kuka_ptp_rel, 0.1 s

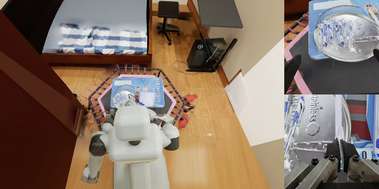R joints -30 81 -33 75 83 -21 66, 540 32 53, 51 -3 -86, -7 -100 0, 7. L joints 91 -70 -24 -115 -16 25 -5, 424 211 143, 81 -10 -57, -13 -99 -1, 100. Camera -175 -33 1535, 47 -3 -88, -6 -100 0

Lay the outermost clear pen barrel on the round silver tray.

R: PTP_REL {A1 0.46, A2 1.57, A3 -0.54, A4 -1.57, A5 -0.09, A6 -0.14, A7 -0.01}
R: GRIP(3.2)
